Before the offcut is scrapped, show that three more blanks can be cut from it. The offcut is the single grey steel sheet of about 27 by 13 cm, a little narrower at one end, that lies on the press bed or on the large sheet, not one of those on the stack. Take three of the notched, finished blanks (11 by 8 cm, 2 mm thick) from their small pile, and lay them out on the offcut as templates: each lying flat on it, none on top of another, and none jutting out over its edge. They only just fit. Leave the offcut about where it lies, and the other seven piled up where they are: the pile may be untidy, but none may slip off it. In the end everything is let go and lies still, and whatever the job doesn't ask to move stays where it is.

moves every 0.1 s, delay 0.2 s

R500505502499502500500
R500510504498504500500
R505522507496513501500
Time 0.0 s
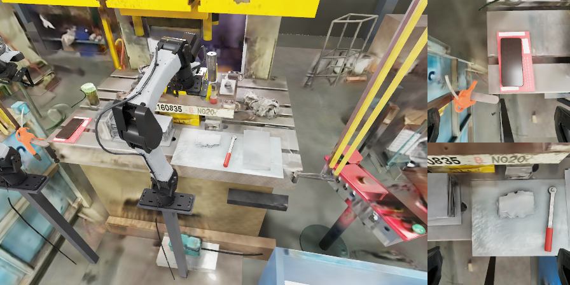C544 R478620440507589544599500484098 L303621465509590542599498484098

R509531511494520502500
R515541514492531503500
R519546517491539504500
R522548517491546505500
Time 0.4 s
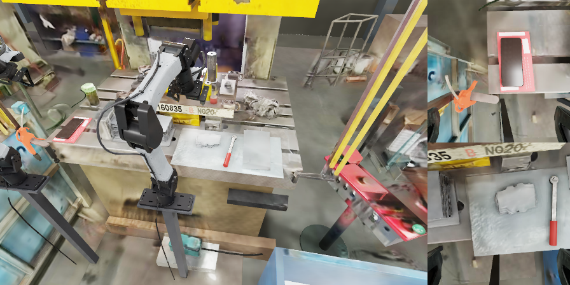C544 R479628441510592538596501473098 L303621465509590542599498484098

R525547515492549505500
R524543516494551506500
R522540516495551507500
R519541516496551510500
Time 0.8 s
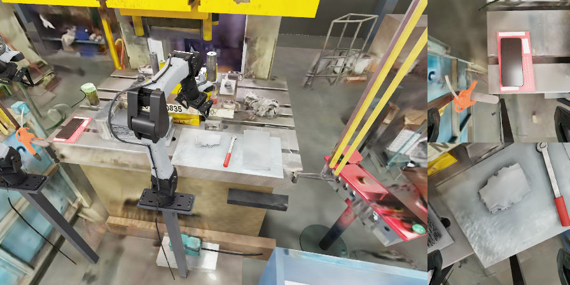C544 R484643447515597520577501437098 L303621465509590542599498484098

R516542516497550512500
R515546514498551513500
R512550513498550514500
R508548513500545514500
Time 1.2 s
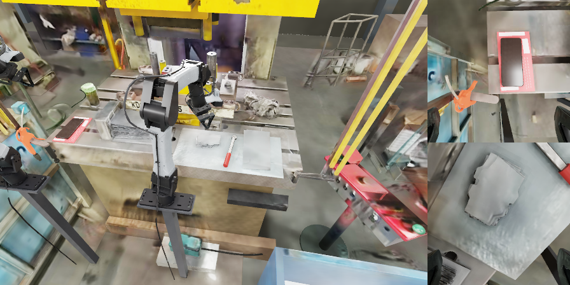C544 R489659451511599504540499408098 L303621465509590542599498484098

R503546513501539514500
R500537509501528510500
R500529507500518507500
R501521503499511502500
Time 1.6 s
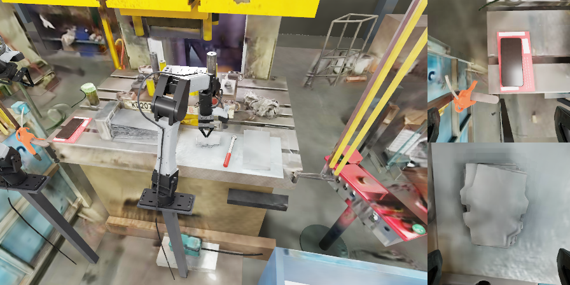C544 R493674456500600501498501400098 L303621465509590542599498484098

R504516499498506500500
R503513495497504499500
R503511494496502499500
R502509493496502499500
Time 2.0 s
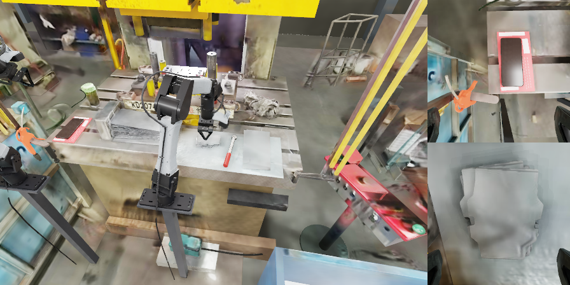C544 R493679458498600503487503401098 L303621465509590542599498484098

R502508492495501500500
R501507491495501500500
R501507491495501500500
R501507491495501500500
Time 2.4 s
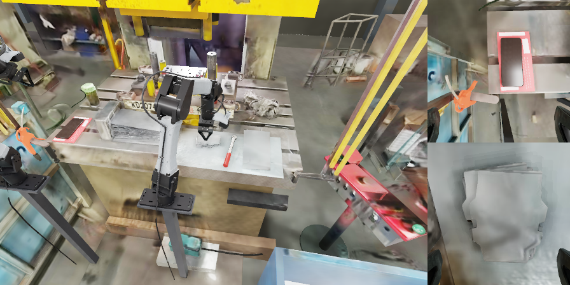C544 R494680459498600504487504401098 L303621465509590542599498484098

R501507491495501500500
R501507491495501500500
R501507491495501500500
R501506492495501500500
R500504493496501500500
R500501495
R499500496
R499500496
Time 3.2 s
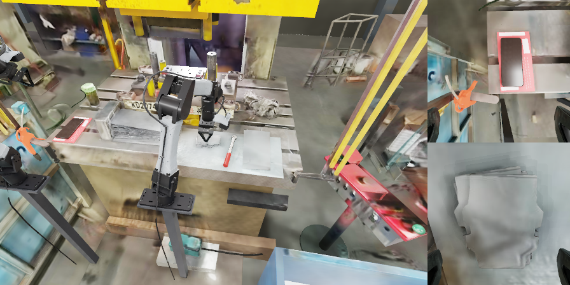C544 R494681458499600501486501401098 L303621465509590542599498484098

R499500496
R499500497
R499499497
R499499497
R499499498
R499499498
R499499498
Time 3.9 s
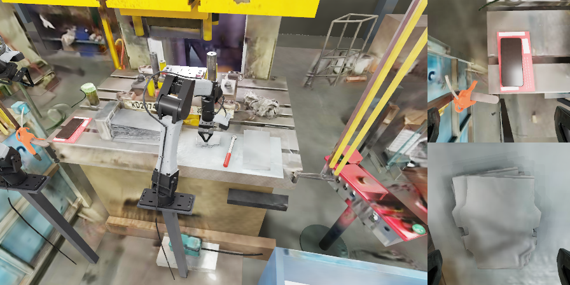C544 R494681457499600500486500401098 L303621465509590542599498484098

hold
hold
hold
hold
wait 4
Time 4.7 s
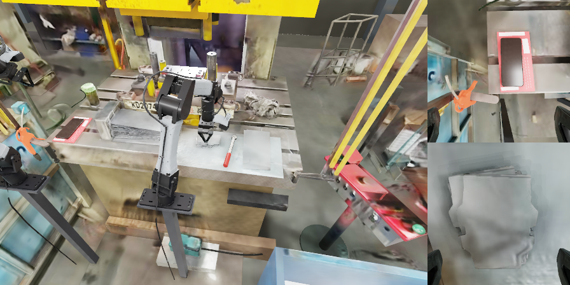C544 R494681456499600499486499401098 L303621465509590542599498484098

hold
R502504501
R503508500
R503511500
R504514501
R504513503501501500500
R503512504
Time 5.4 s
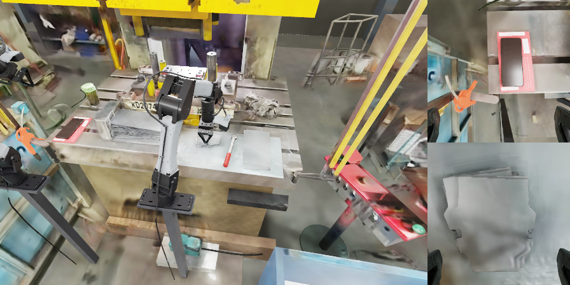C544 R494683456498600499485499401098 L303621465509590542599498484098

R503511503
R502510503
R502509503
R502508503
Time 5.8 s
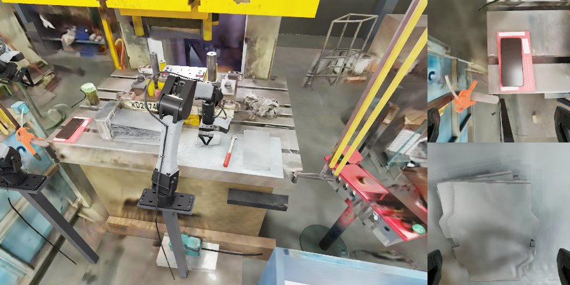C544 R495685456498600499485498401098 L303621465509590542599498484098

R502507503
R502507503
R502507503
R502507502
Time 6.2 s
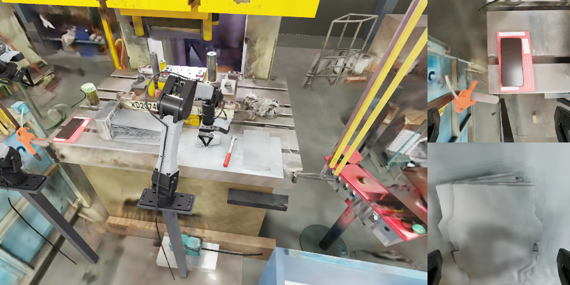C544 R495686456498600499485499401098 L303621465509590542599498484098

R501507502
R501507502
R501506502
R501505502
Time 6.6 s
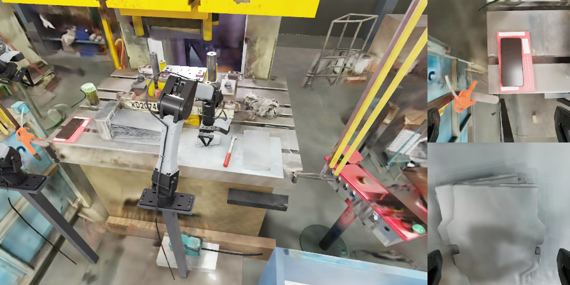C544 R495687456498600499485499401098 L303621465509590542599498484098

R501504502
R501504502
R501504501
R501504501
R501504501
R501504502
R501504502
R501504502
R501503501
R501503501
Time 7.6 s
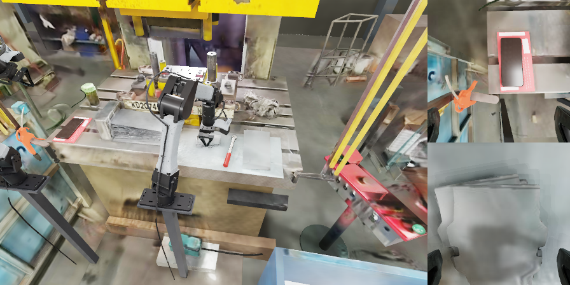C544 R495688457499600499485499401098 L303621465509590542599498484098

R500503501
R500503501
R500503501
R500503501
R500503501
R500502501
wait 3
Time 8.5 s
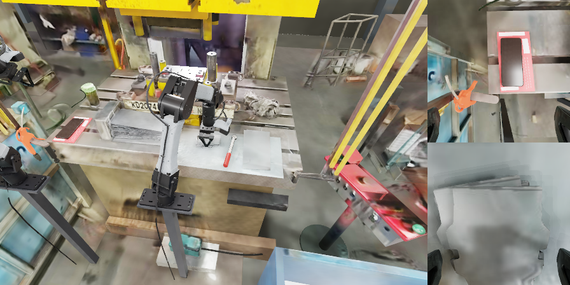C544 R495689457499600499485499401098 L303622465509590542599498484098

hold
R500500500500500500475
R500501500500500500475
R500501500500500500487
hold
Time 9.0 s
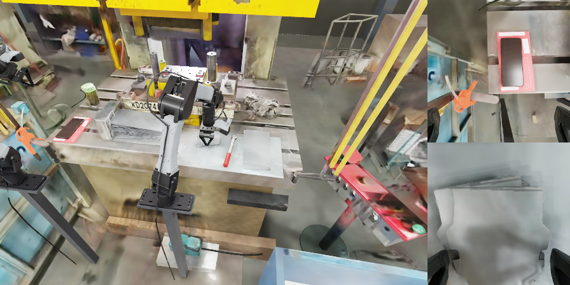C544 R495689457499600500485499401082 L303622465509590542599498484098

R500500500500500500483
R500500500500500500483
R500500500500500500484
hold
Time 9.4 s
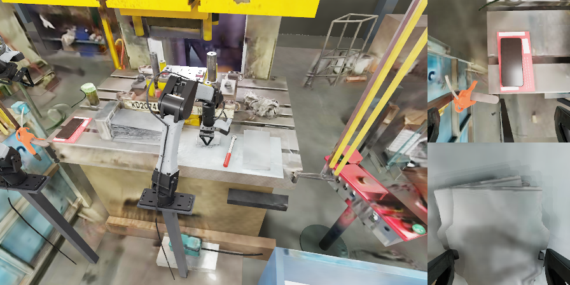C544 R495689457499600500484499401077 L303622465509590542599498484098

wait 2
R501491501502499500490
R501481502503499499490
R504470499503499499490
R506460495503498499490
R522448485503498498490
R537442476504497498490
R553455464502497499490
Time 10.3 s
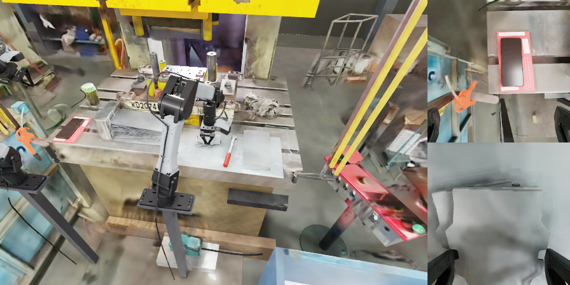C544 R496686455498600498484498401077 L303622465509590542599498484098

R561471456500495500490
R563486454499493501490
R565492458500492501490
R568501464501491499490
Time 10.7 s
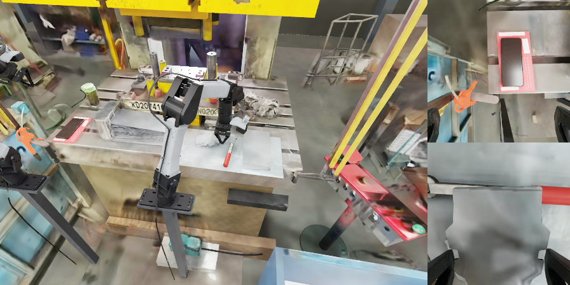C544 R515675444499600500479500402077 L303622465509590542599498484098

R570506467502490498490
R560511474502489498490
R553514482502488498490
R534515493502490498490
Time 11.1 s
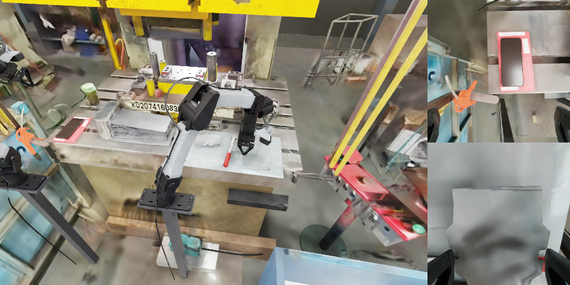C544 R538678429498600500479499402077 L303622465509590542599498484098

R520514501502492498490
R508510505502495498490
R504507505502497498490
R502505504
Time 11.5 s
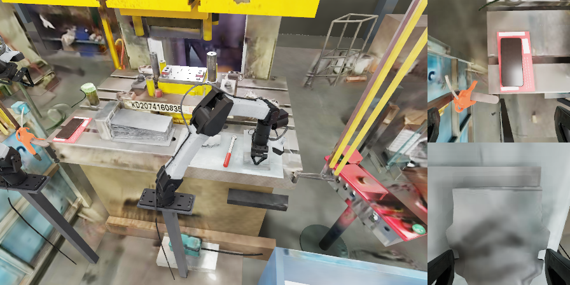C544 R549686424497600499484499401077 L303622465509590542599498484098

R501504504501499500490
R501501504
R501499504
R502497504
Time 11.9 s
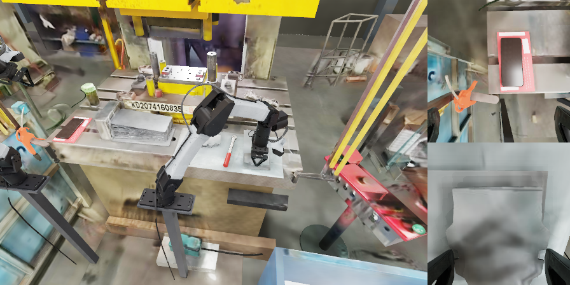C544 R549688424498600499484499401077 L303622465509590542599498484098

R502496504
R502497504
R502496504
R502496504
R502496504
R502496504
R502497504
R502496504
R502497504
R502497504
R502497504
R502496504
R498499510503498500490
R494501516505497501490
R495504516505497501490
R495508513504498501490
R499509503501499500490
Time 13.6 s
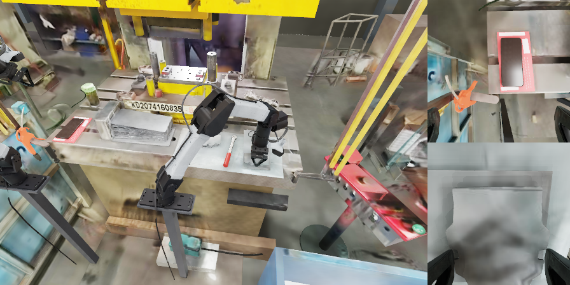C544 R549688425498600500485500401077 L303622465509590542599498484098

R502510494499501500490
R502508493
R501507494498501500490
R500505495
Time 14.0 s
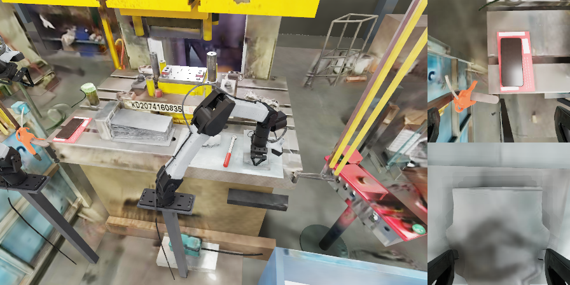C544 R549690427498600502486502401077 L303622465509590542599498484098

R500504496
R499504495
R499504496
R500503496
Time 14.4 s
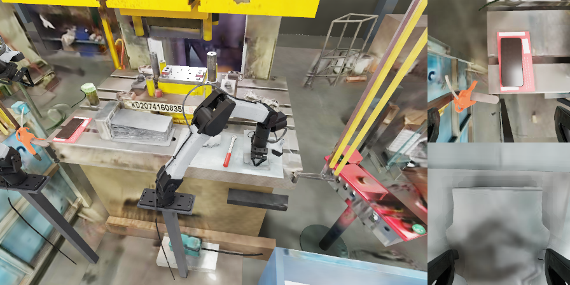C544 R549691427498600502486502401077 L303622465509590542599498484098

R499503496
R499503496
R500503496
R500503496
R500503496
R500503496
R500503496
R499502496
R499502497
R499501498
hold
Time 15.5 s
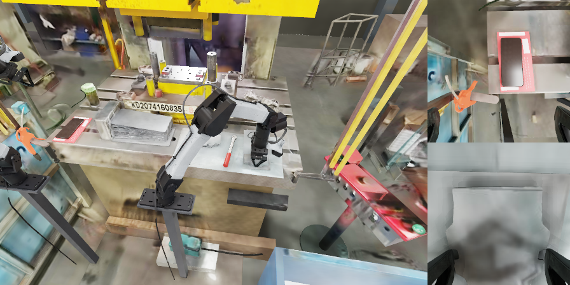C544 R549691426498600501485501401077 L303622465509590542599498484098

hold
R500500498
R501500496
R501500497
R501499498
hold
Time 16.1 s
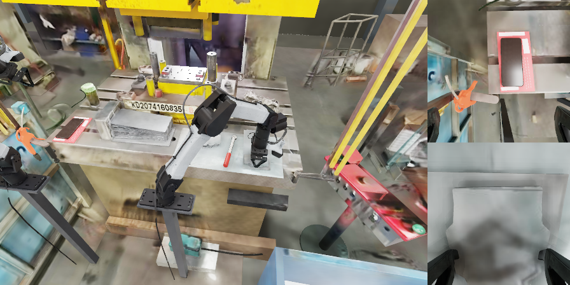C544 R549691425498600501485500401077 L303622465509590542599498484098

hold
hold
R499499500500500500514
R500499500500500500506
R499499500
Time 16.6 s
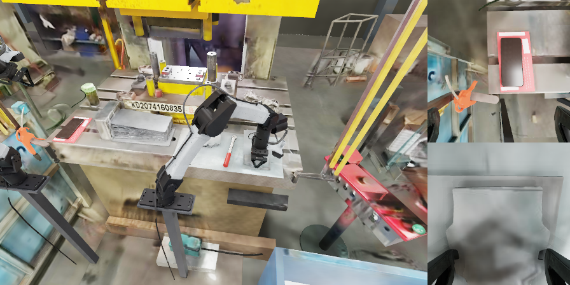C544 R550691425498600500484500401078 L303622465509590542599498484098

hold
hold
hold
hold
